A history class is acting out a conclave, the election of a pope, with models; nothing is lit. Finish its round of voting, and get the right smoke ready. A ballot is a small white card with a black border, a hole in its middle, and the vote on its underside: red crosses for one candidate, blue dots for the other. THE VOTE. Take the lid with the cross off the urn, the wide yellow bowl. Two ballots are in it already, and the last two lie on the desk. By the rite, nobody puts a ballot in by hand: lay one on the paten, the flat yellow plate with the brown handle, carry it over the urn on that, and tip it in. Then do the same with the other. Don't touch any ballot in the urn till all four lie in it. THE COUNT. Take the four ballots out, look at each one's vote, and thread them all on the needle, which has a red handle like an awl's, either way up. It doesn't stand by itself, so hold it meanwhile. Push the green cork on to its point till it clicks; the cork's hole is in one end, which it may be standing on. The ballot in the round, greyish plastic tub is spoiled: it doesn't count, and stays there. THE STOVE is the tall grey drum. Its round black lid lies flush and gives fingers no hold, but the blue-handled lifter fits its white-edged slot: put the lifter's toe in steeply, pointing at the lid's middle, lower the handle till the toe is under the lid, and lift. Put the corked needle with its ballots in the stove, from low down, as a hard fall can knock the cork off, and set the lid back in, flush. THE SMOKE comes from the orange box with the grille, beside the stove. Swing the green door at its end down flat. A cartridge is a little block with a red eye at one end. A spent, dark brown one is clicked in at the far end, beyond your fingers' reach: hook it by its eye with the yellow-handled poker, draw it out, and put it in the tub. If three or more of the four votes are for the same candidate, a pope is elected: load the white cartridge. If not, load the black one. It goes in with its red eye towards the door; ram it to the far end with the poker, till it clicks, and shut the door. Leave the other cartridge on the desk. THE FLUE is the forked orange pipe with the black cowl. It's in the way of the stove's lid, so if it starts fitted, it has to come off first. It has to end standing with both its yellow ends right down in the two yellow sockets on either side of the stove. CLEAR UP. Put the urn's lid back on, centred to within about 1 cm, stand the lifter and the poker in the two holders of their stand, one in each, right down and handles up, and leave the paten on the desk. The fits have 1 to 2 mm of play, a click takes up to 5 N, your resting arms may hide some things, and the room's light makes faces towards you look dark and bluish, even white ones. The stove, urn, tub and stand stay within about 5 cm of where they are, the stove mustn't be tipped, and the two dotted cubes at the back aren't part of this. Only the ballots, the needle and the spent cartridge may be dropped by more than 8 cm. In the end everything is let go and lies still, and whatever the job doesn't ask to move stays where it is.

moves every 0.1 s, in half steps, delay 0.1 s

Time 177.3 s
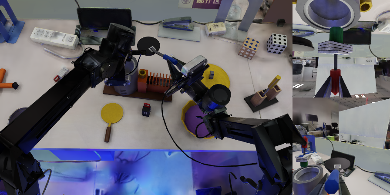C561 R524654373439484577578498562015 L486651381499562579400500499015

R506506506 L513518502
R504508504 L507514502
R503508503 L501512501
R499508501 L500510500
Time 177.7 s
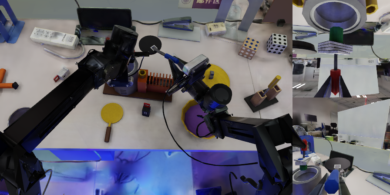C561 R525653374439484578579498562015 L488651381500562579400500500015

R499508501 L500510500
R500508500 L500510500
R500508500 L500510500
R500506500 L500506500
R500506500
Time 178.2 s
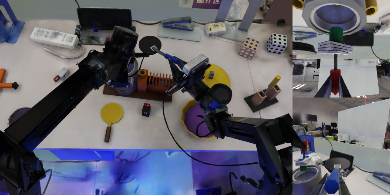C561 R525654374439484577579498562015 L488653381499562578400499500015

hold
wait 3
L499520501
L497538503499502501490
L499550504
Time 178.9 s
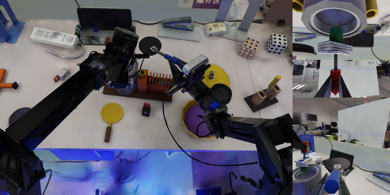C561 R525654374439485577579498562015 L488657381499563578400498500015

L503550506503504500490
L503552506
L503546503
L504532504
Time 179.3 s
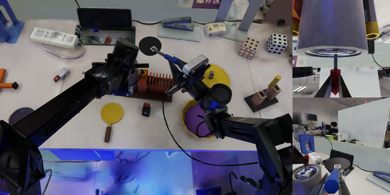C561 R525654374439485577579498562015 L487667381499563578400498501015

L503526503
L503524503
L503522503
L501516501
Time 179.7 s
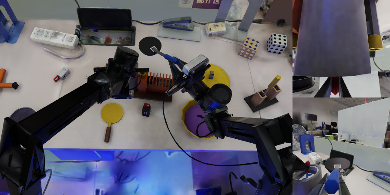C561 R525654374439485577579498562015 L488672382499562578400498501015

L501514501
L501514501
L500516503
L501516501
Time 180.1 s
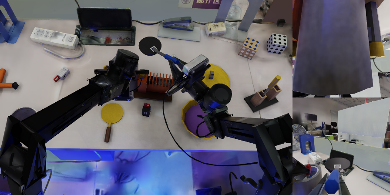C561 R525654374439485577579498562015 L488675382500562578400498501015

L501512501
L501506501
hold
hold
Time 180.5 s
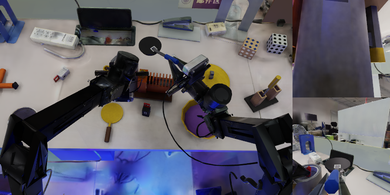C561 R525654374439485577579498562015 L488676382500562579400498501015

hold
hold
hold
L500500500499500501514
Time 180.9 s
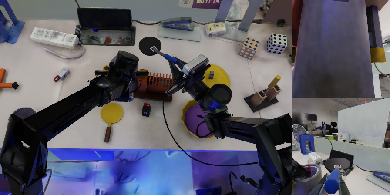C561 R525654374439485577579498562015 L488676382500562578400498502015

L500500500499500501513
L500500500500500500510
hold
hold
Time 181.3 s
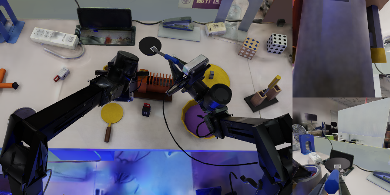C561 R525654374439485577579498562015 L488676382500562578400498502026

hold
hold
hold
L500480489
L500460477
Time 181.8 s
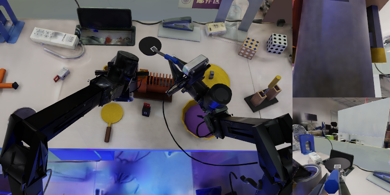C561 R525654374439485577579498562015 L488676382500562578400498502026

L499436467
L499424465
R487502493 L485432470499496499500
R475504485 L472444477497492500500
